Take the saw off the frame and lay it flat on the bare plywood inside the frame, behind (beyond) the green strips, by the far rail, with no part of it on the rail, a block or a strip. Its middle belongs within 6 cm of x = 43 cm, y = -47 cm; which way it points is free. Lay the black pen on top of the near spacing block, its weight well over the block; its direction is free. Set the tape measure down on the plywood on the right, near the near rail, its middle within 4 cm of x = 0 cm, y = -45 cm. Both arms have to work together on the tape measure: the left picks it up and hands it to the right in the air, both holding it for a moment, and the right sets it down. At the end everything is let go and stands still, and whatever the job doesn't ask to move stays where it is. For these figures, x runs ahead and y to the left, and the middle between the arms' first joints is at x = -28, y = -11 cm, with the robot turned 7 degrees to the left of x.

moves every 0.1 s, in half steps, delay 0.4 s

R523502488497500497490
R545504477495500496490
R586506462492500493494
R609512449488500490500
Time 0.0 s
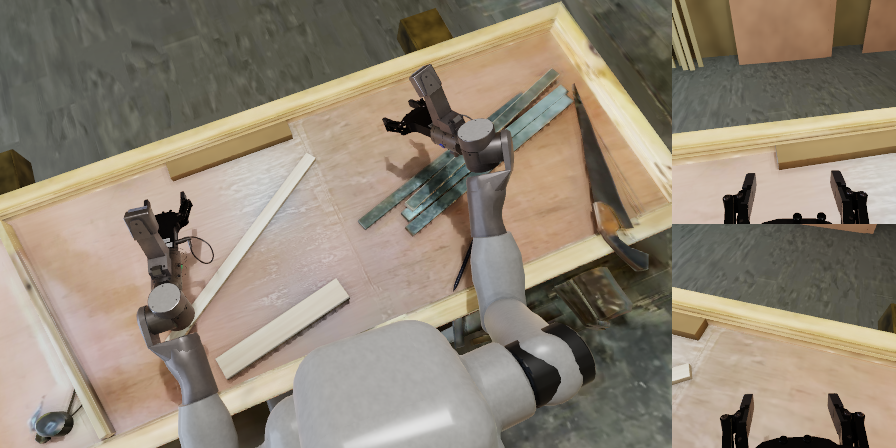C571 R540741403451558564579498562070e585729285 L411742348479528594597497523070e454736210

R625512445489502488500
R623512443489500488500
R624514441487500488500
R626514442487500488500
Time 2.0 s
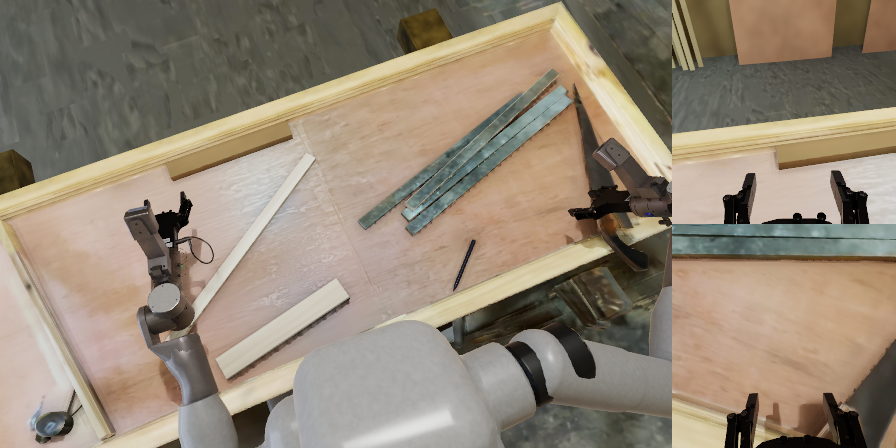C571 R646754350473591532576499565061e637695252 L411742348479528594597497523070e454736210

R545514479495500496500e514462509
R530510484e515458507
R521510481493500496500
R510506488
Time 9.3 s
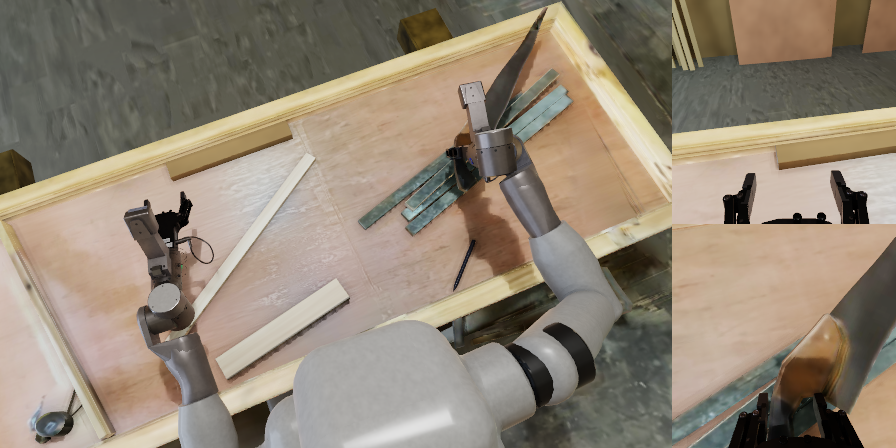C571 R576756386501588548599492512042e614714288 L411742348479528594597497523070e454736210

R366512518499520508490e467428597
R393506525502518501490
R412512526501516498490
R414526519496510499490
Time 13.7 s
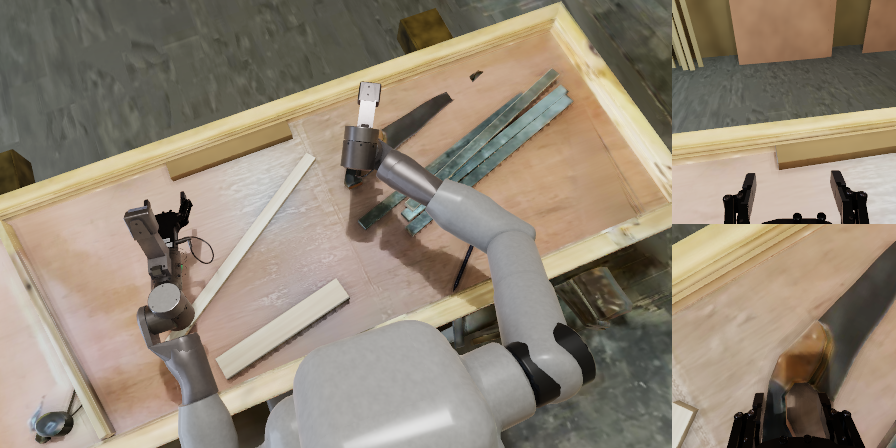C571 R522766392506587549599503484042e584707313 L411742348479528594597497523070e454736210

R602494396505492497500e631430439
R603500394e613412444
R595510392492504499500
R593520387487510500500
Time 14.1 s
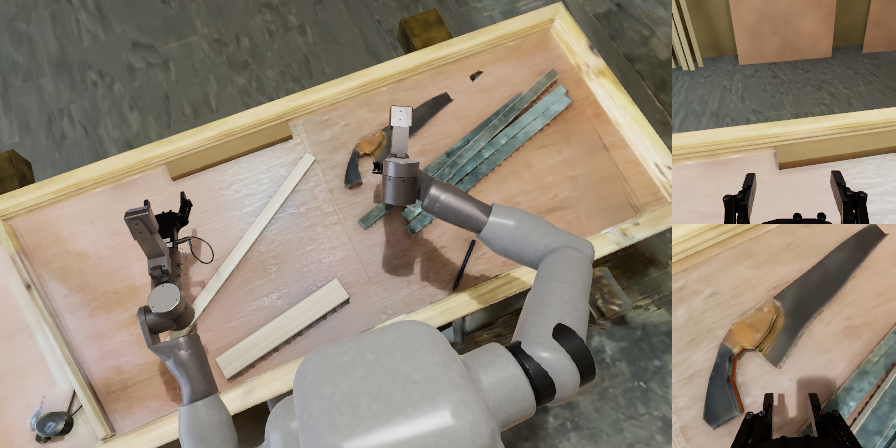C571 R539762377501583555600503492032e608705304 L411742348479528594597497523070e454736210

R589530386481520500500
R584538382472526502500
R572540393472528502500
R567538402473528500500
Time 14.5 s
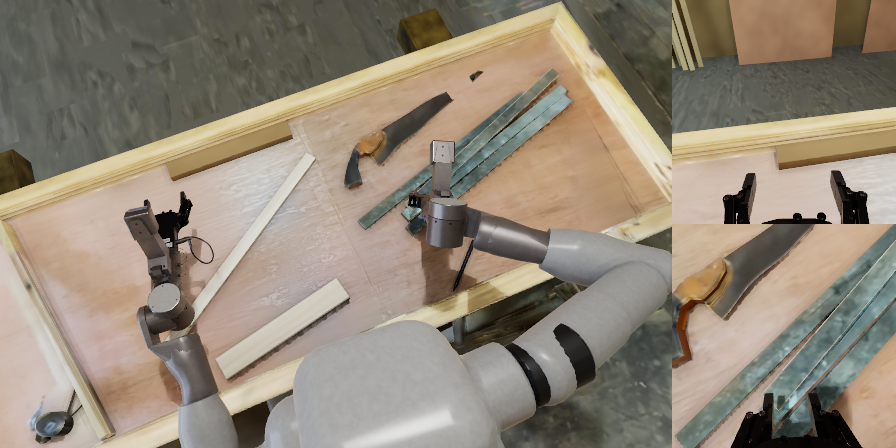C571 R558762356501584554599505491032e629689293 L411742348479528594597497523070e454736210

R552534416477524501500
R545526432481520500500
R532520452487514502500
R523512467491508501500
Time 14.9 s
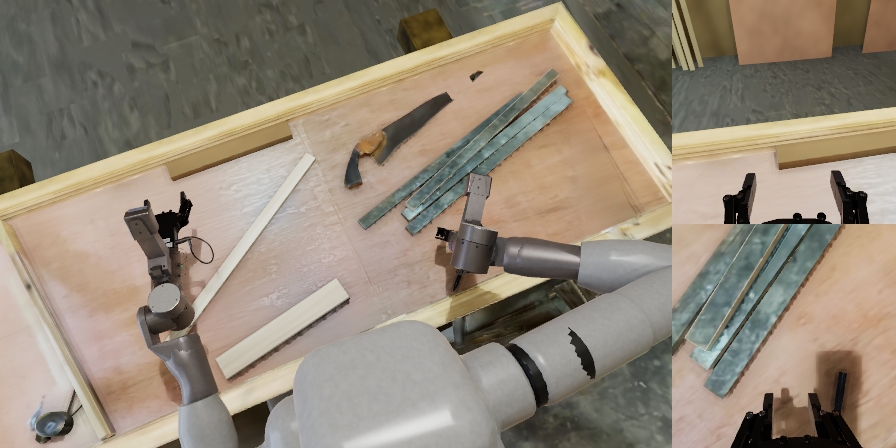C571 R574769334508592538596504471032e636674288 L411742348479528594597497523070e454736210

R514506481
R505502491
R501502496
R501502496
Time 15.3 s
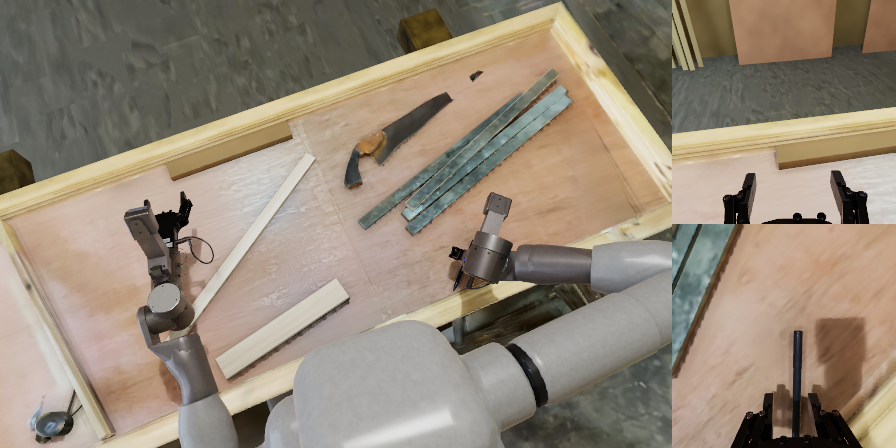C571 R581774323510596525591501458032e638667287 L411742348479528594597497523070e454736210

R501502496
R501502496
hold
hold
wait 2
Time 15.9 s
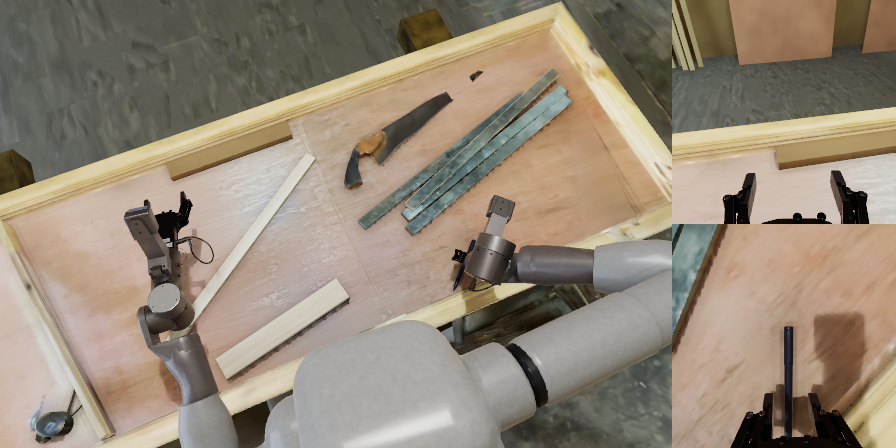C571 R582775321511596524590500457032e638666287 L411742348479528594597497523070e454736210

R499506502
R499510504
R499510502
R501512503
R501514503
R499512502
R499512502
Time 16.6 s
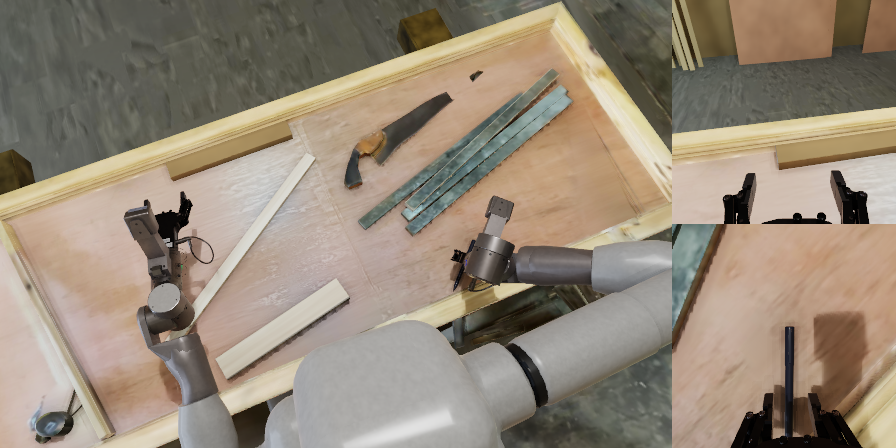C571 R582776322511597524591501458032e638667287 L411742348479528594597497523070e454736210

R501514503
R500512500
R500510500
R500510500
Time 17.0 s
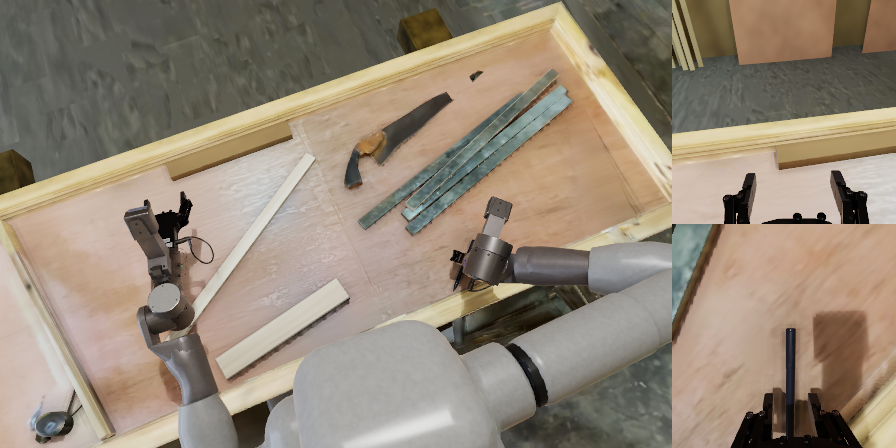C571 R582778322511597524591500458032e638669287 L411742348479528594597497523070e454736210

R500510500
R500510500
R500510500
R500510500
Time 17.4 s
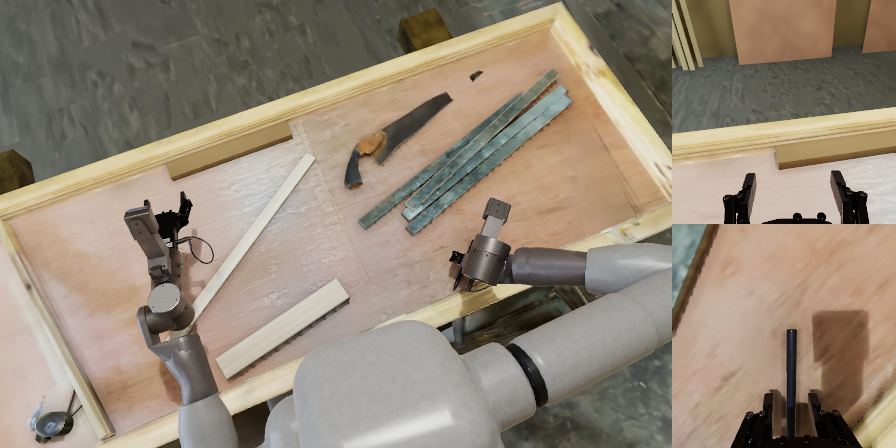C571 R582780322511597524591500458032e637671287 L411742348479528594597497523070e454736210

R500510500
R500500500
hold
R500498500
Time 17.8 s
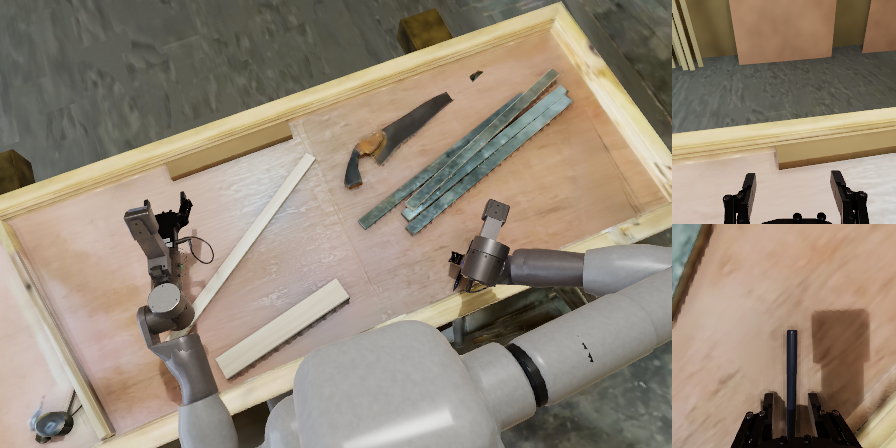C571 R582782322511596524591500458032e637673287 L411742348479528594597497523070e454736210

hold
hold
hold
hold
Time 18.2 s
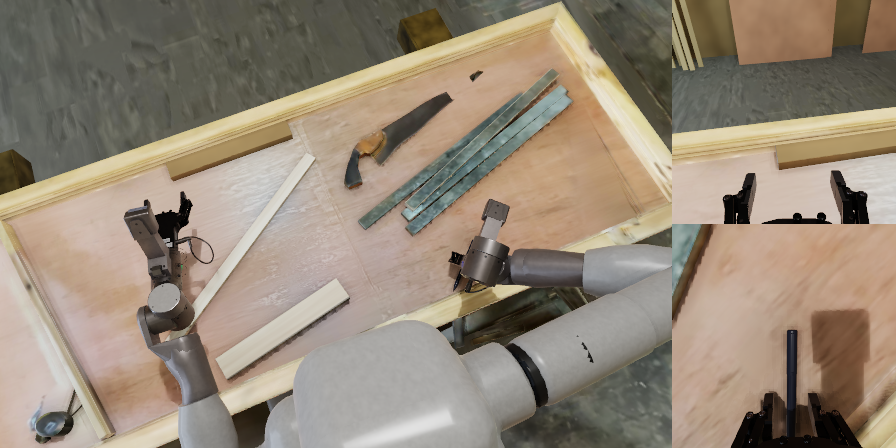C571 R582782322511596524591500458032e637673287 L411742348479528594597497523070e454736210

R500504500500500500480
R500508500500500500480
R500506500500500500475
R500504500500500500485
R500502500500500500492
R502502501500500500492
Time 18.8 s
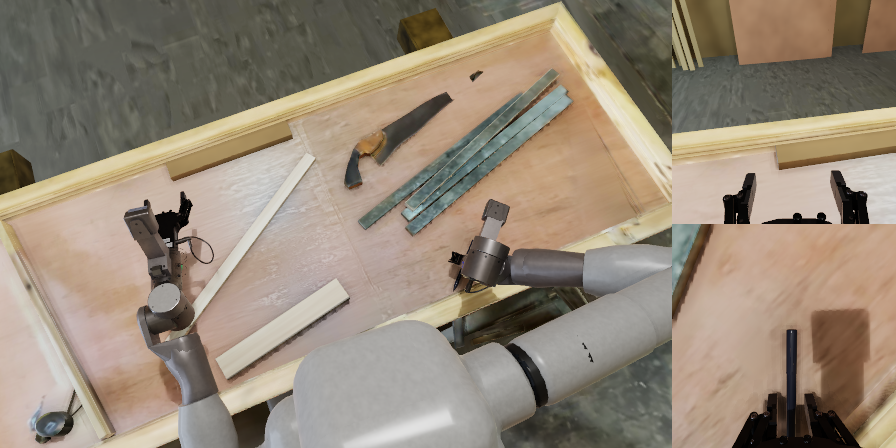C571 R582782322511597524591500457020e637673287 L411742348479528594597497523070e454736210

R502502501501500498492
R501454503506500496492
R498408508510500495492
R494428513509498499492
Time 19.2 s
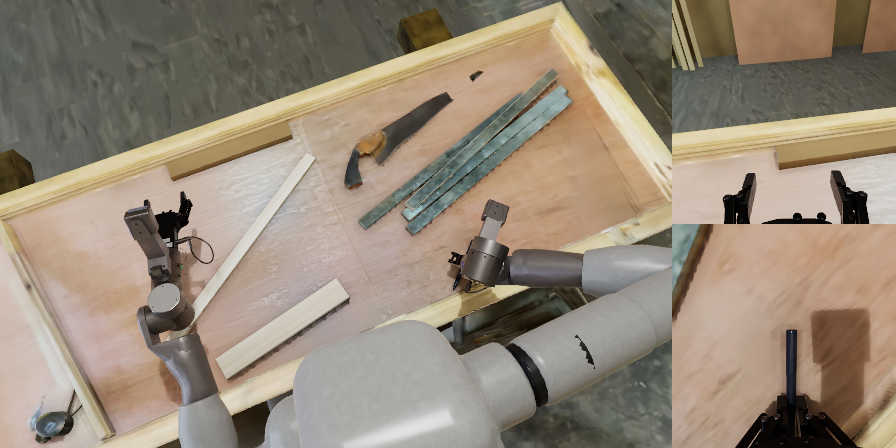C571 R582782322511597524591501458009e637673287 L411742348479528594597497523070e454736210

R497474510
R499496502
hold
hold
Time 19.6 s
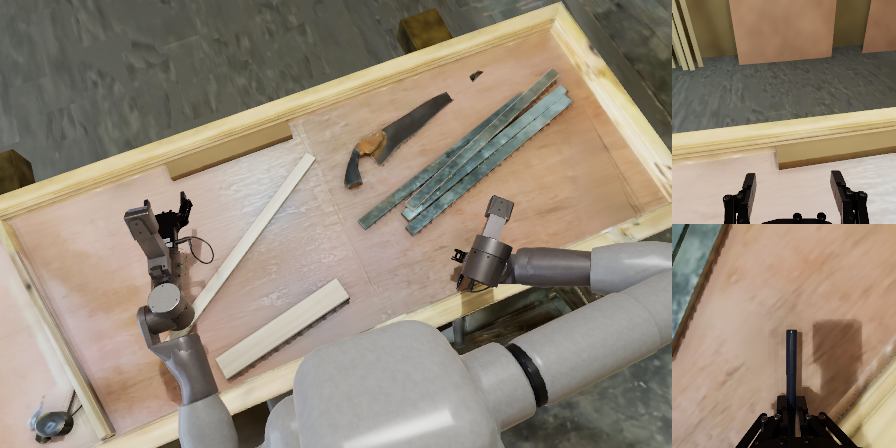C571 R582773322513595527590500457009e638668287 L411742348479528594597497523070e454736210

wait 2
R477496505501490503492
R455492511500480506492
R417486516496466511492
R392480522497454516492
R378476528498452518492
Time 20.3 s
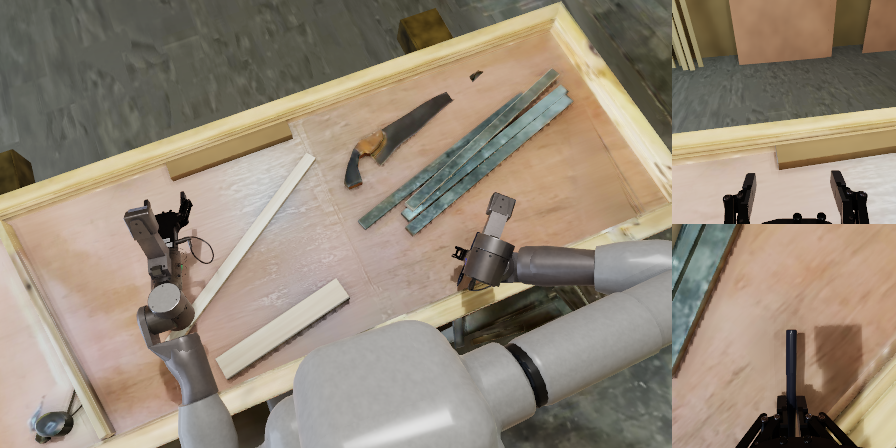C571 R581771323512595528591500459008e638666287 L411742348479528594597497523070e454736210

R378476528498452518492
R377478524499450516492
R381480519500450515492
R384484503500448513492
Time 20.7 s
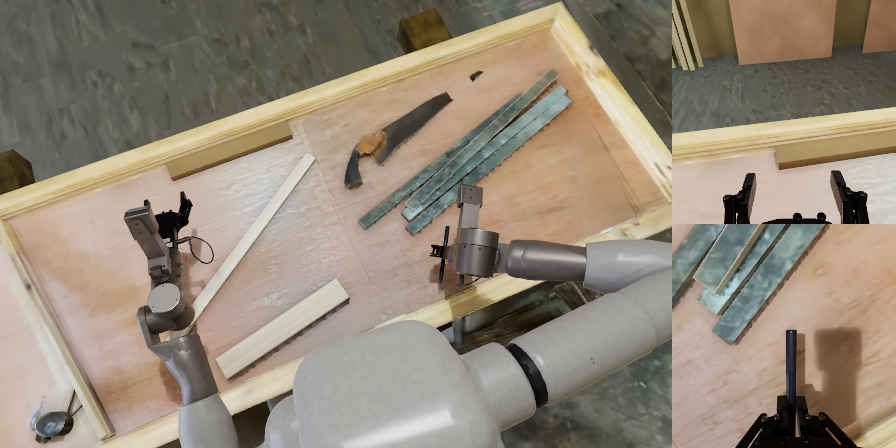C571 R564768325497596527599507485008e636674289 L411742348479528594597497523070e454736210

R389488492503448511492
R395494475502448507492
R399496468503448505492
R403498456505446504492
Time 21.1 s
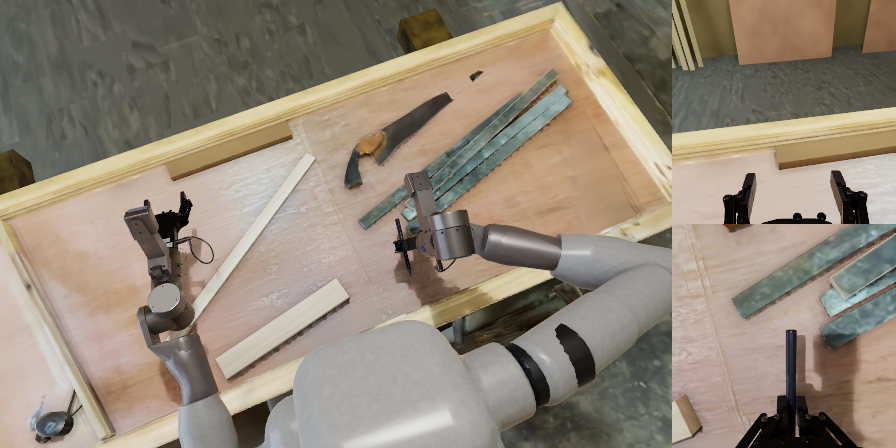C571 R541764328479596520596517523008e630688293 L411742348479528594597497523070e454736210

R407502449506446502492
R411506438507446498492
R414506433509448497492e423518543
R417508425511446497492e422508546
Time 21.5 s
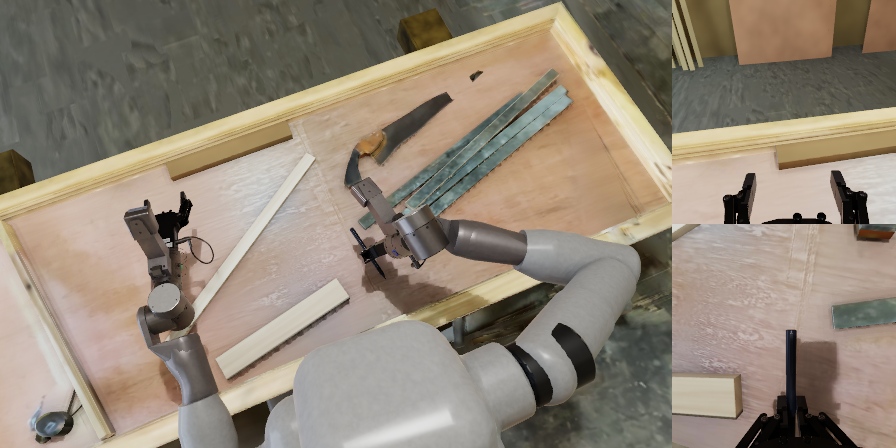C571 R520763323469594512579519558008e618700299 L411742348479528594597497523070e454736210

R423508427512446495492
R425510426510448495492
R426510428511450497492
R435510433509456497492e413486535
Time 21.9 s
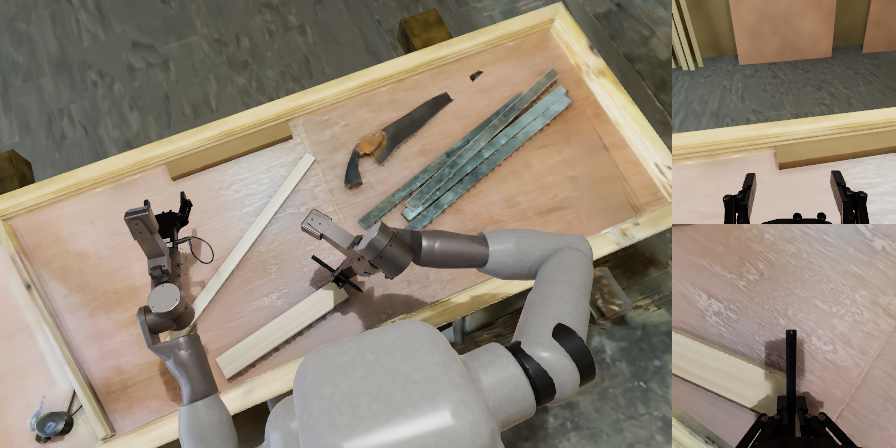C571 R503765310467594505552514585008e603707305 L411742348479528594597497523070e454736210

R442508437508460496492e414472540
R450516459510466495492
R454526460508474494492
R468536469504486495492e443488509
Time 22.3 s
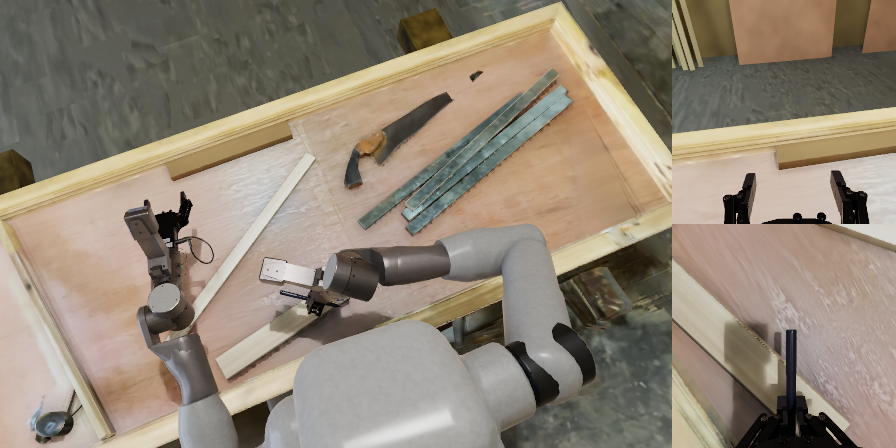C571 R489767295469595501518505598008e586710310 L411742348479528594597497523070e454736210

R479536481502494494492e456482511
R490528497
R493520496
R497512497e488482511
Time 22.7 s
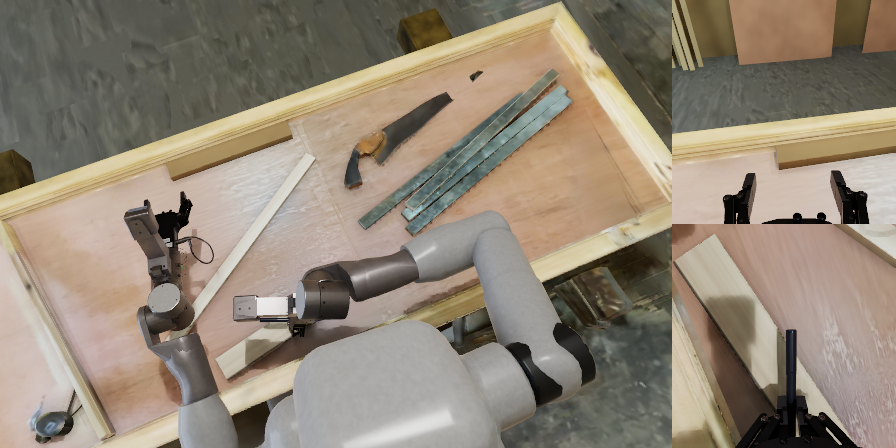C571 R479771286472596499497500600008e572708314 L411742348479528594597497523070e454736210

R501506496e490482512
hold
hold
hold
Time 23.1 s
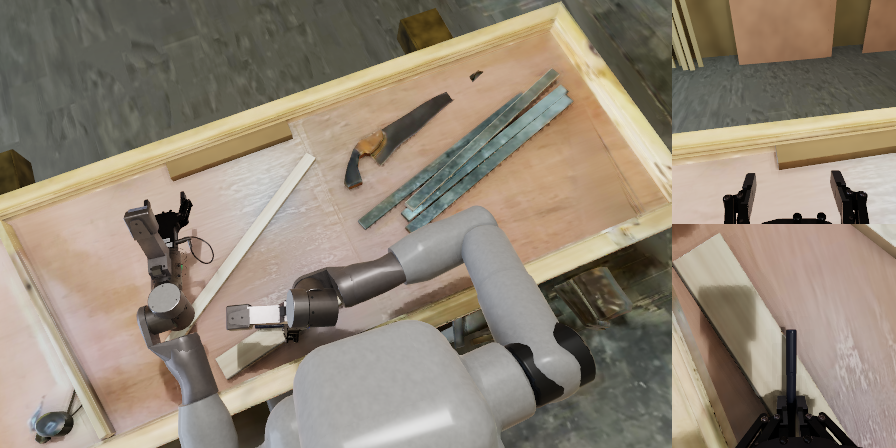C571 R476775284474596499496499600008e566706316 L411742348479528594597497523070e454736210

hold
R501502498498500499514
R500500500498500499511
R499500502500500500508
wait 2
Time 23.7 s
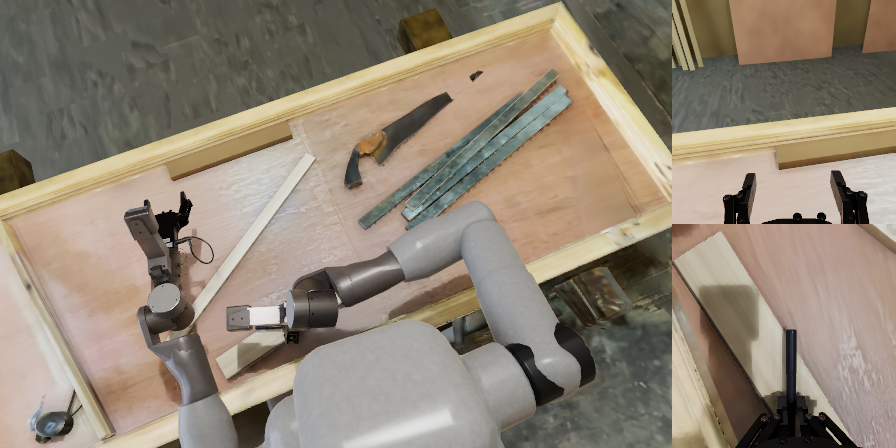C571 R476776284474597499496500600009e565704317 L411742348479528594597497523070e454736210

hold
R508454501500500513513
R518408502500500527513
R514430502500500521509
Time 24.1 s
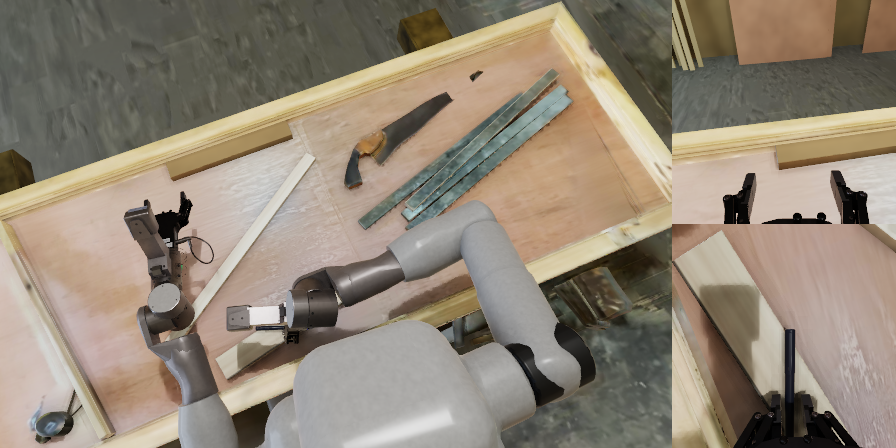C571 R476776284474597499496500600019e566704317 L411742348479528594597497523070e454736210

R506476502500500506500e515478513
Re497484510
hold
hold
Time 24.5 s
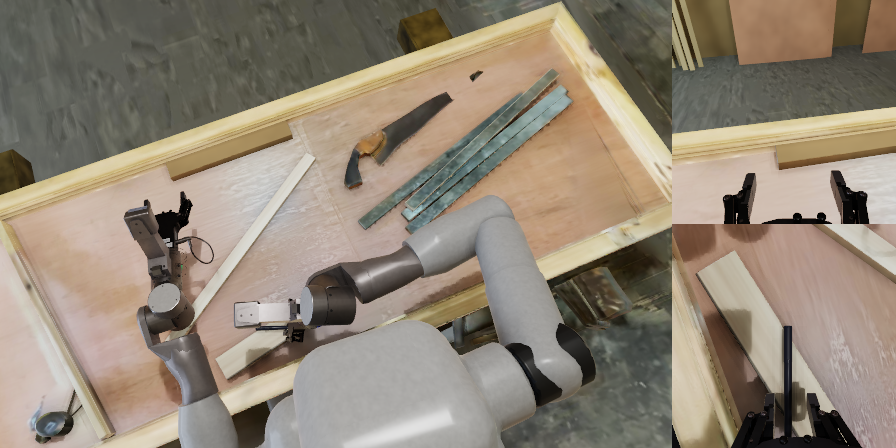C571 R478766284464593499496499600030e572701319 L411742348479528594597497523070e454736210

R501500496
R501500496
hold
hold
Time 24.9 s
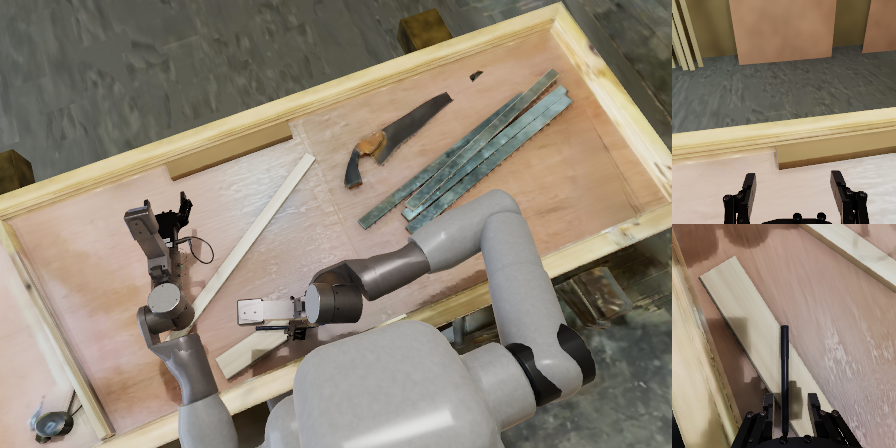C571 R478764285463593499496499600031e574699320 L411742348479528594597497523070e454736210

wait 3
L488502477498492499500
L477504455496486501500
L459510420491476501500
L444514394487468500500
L440514380487464500500e531492434
L438512377487462500500e529488436
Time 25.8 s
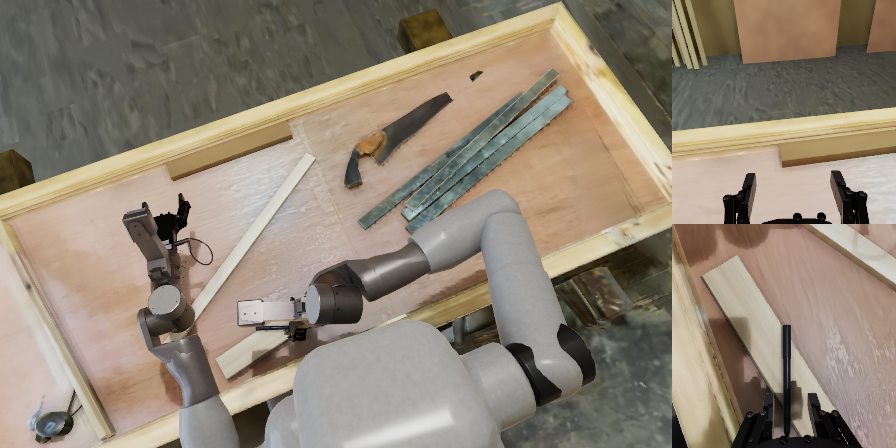C571 R479764284463593499496499600031e574699320 L410742345475528593596498526070e456736208

L441516376487462500500
L443514377489462501500
L446518374489460496500
L446520374489460494500e529486461
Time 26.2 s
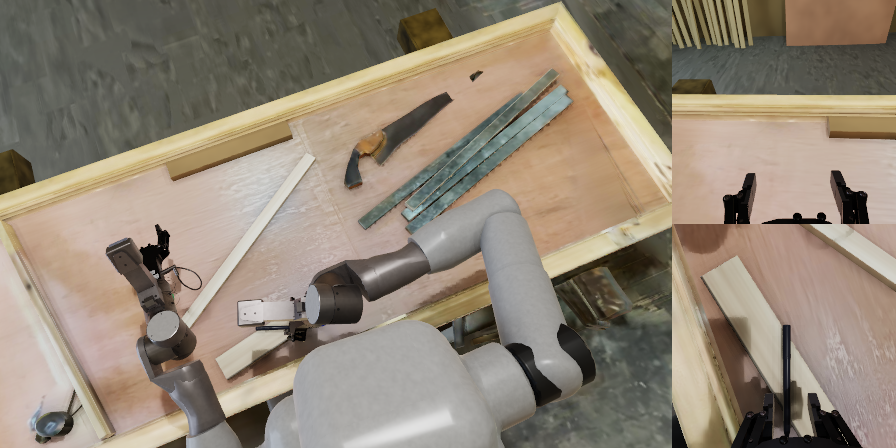C571 R479764284463593499496499600031e574699320 L398744324455535582588501548070e462735198

L448522372492458493500e524484464
L451522371491458495500
L459526371495454490500
L464528371497452489500
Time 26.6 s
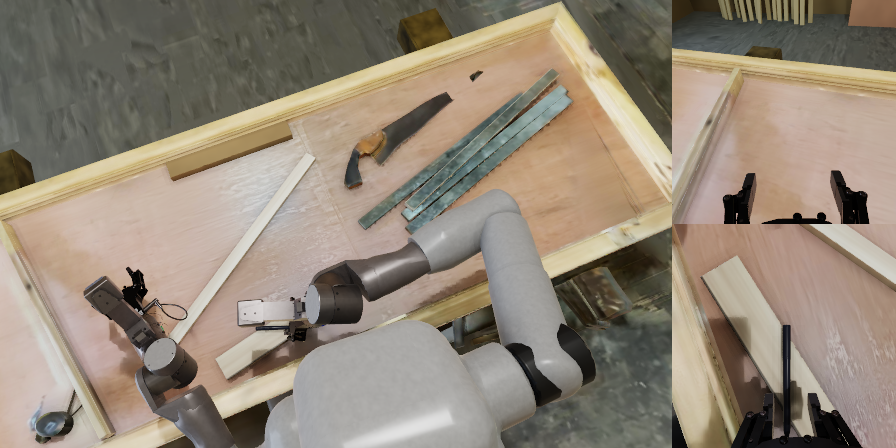C571 R479764284463593499496499600031e574699320 L386747299435542563571505570070e471733190

L468532370500450485500e528492498
L471534369503448484500e517496499
L471526380499454489500
L477526390502456488500
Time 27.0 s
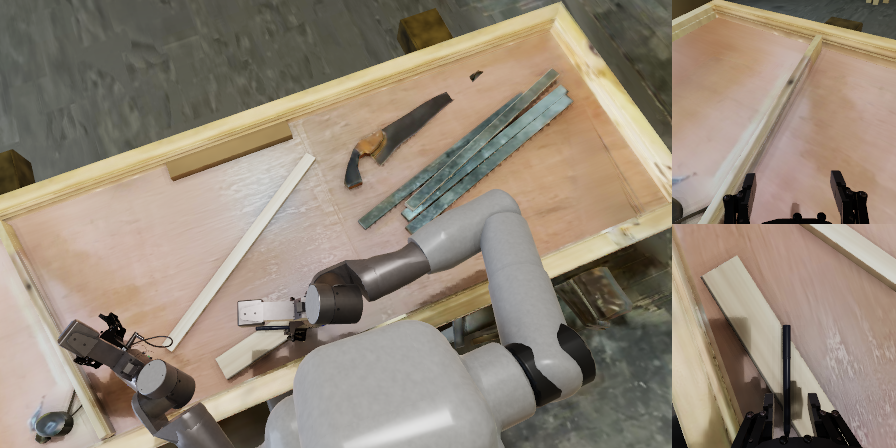C571 R479764284463593499496499600031e574699320 L377752273421548538546506589070e479731187

L482524412504464489500
L483520427503470490500e485504500
L489514450502480494500e473502481
L487504462498488499500
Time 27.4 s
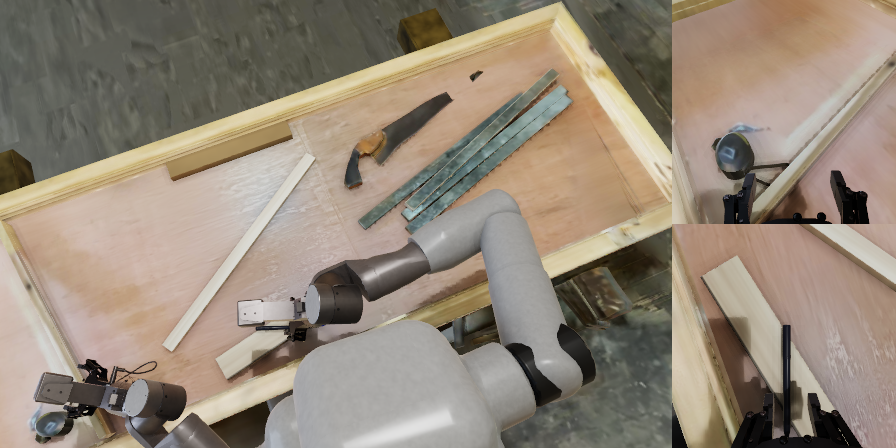C571 R479764284463593499496499600031e574699320 L371758248418556510513502599070e484730189

L496504480499494497500
L498502493e492500493
Le492500493
hold
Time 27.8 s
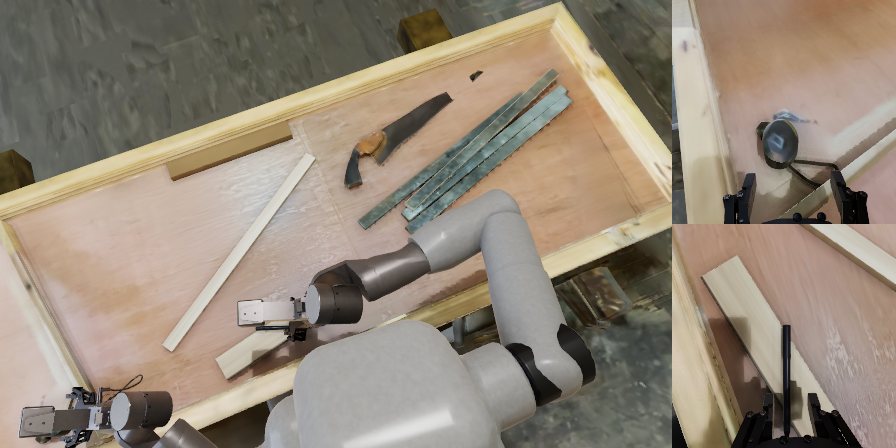C571 R479764284463593499496499600031e574699320 L368762235421561496494499600070e483731191

hold
hold
L482510496500506500500
L464520493500514500500
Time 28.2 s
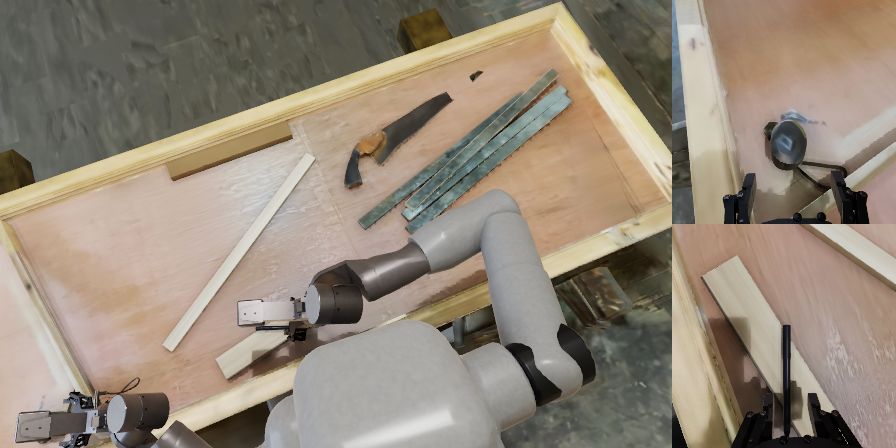C571 R479764284463593499496499600031e574699320 L368762233421562494492499600070e482731190

L450530484497516501500e442484437
L449540484497514501500e435482435
L460540487496510501500
L477540493
L486530498
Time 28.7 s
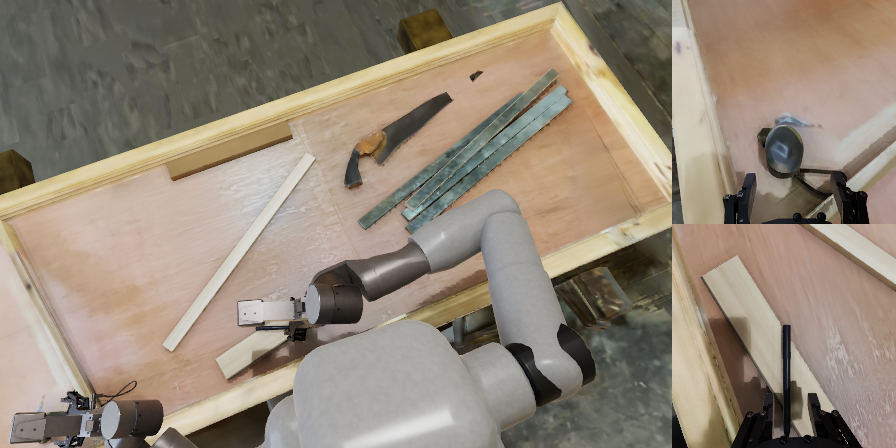C571 R479764284463593499496499600031e574699320 L363765234421562500499498600070e478730186

L491520501e480496489
L494506504e483496488
hold
hold
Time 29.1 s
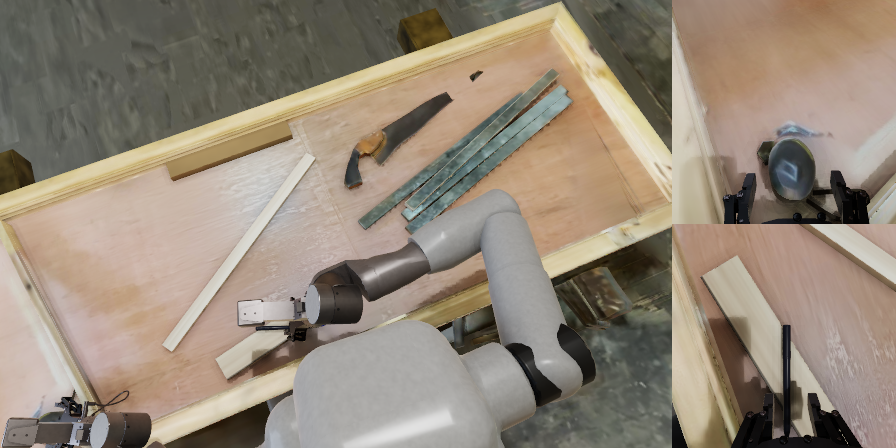C571 R479764284463593499496499600031e574699320 L357773232421562503504500600070e470728179

hold
hold
L500500500500500500460
L500502500500500500460
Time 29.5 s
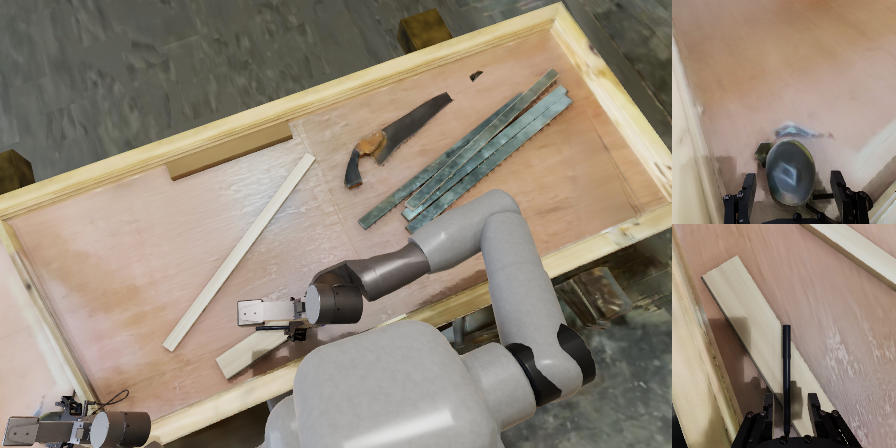C571 R479764284463593499496499600031e574699320 L356774232421562504505500600070e468728178

L501502498500500500460
L500500500500500500460
L500500500500500500460
L500502500500500500460
L499454504
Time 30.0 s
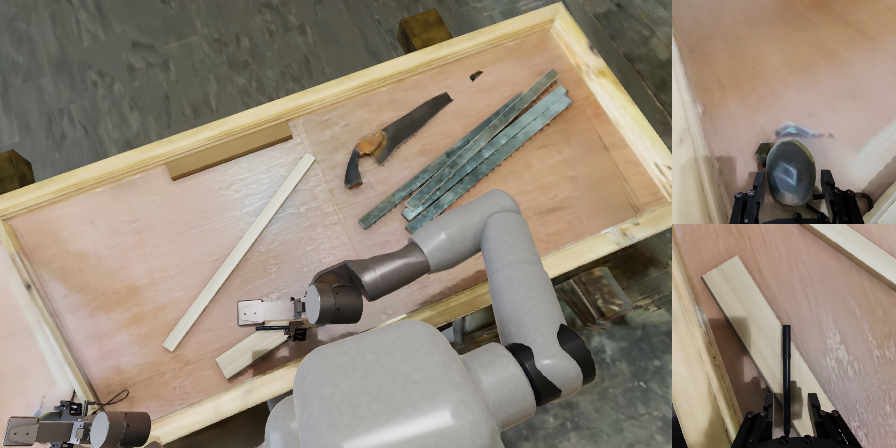C571 R479764284463593499496499600031e574699320 L356774232421562504504500600053e468728178

L498406508
L491416510503500505490
L489460507504500508490
L498492499
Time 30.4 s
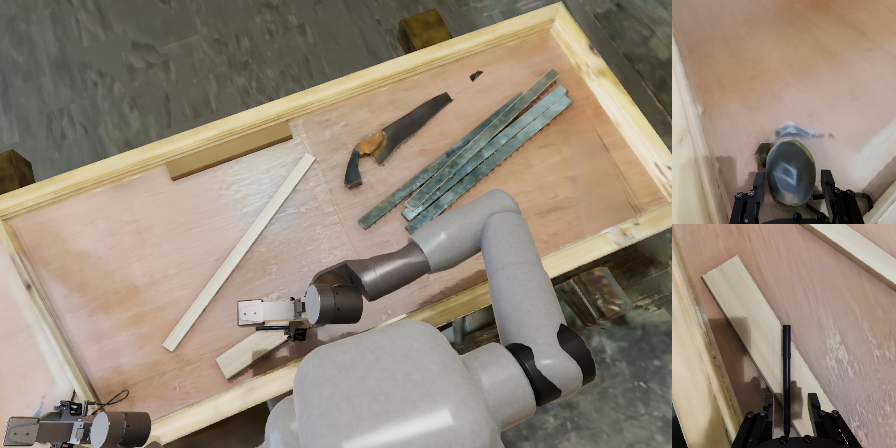C571 R479764284463593499496499600031e574699320 L356774232422562503505500600053e468728178

L498494499
L497494501
L497494501
L497494501
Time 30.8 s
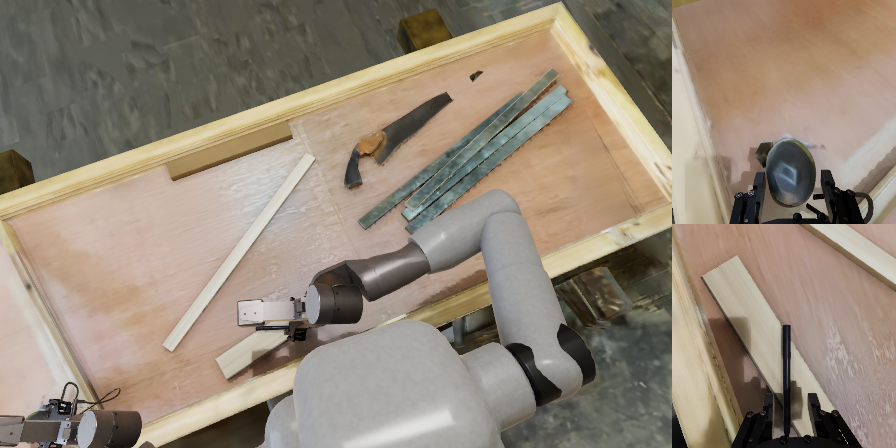C571 R479764284463593499496499600031e574699320 L356763233421562504505500600053e467728178

L499496502
hold
hold
hold
L504482514500508500490
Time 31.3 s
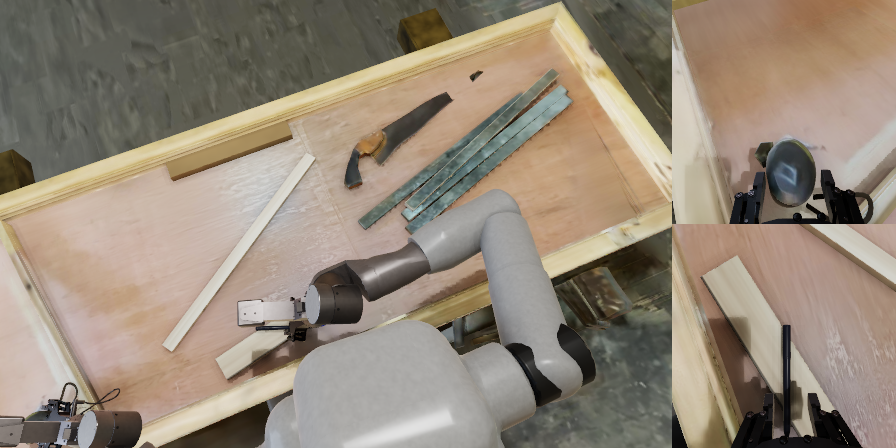C571 R479764284463593499496499600031e574699320 L356763233421561504505500600053e467728178

L509464524499516502490
Re491468516 L521446547500532506490
Re487460521 L532442563501546509490
R500500506 L543458570501552509490
L549478570499554508490
L553492570498554508490
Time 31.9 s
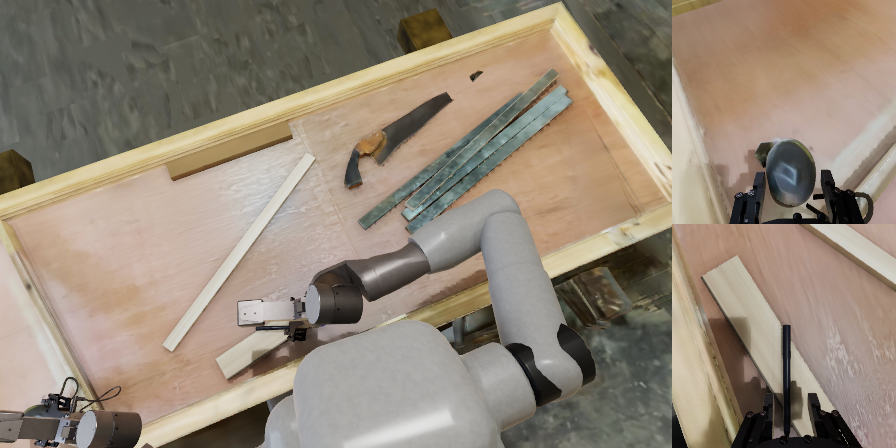C571 R479764284463593499496500600031e574699321 L357758237421560511514499599053e466726175

Re488462517 L553496570499554508490
Re486458519 L553498571500554506490
R501500509 L553500570499552508490
R507492511501496504538 L553500570499552508490
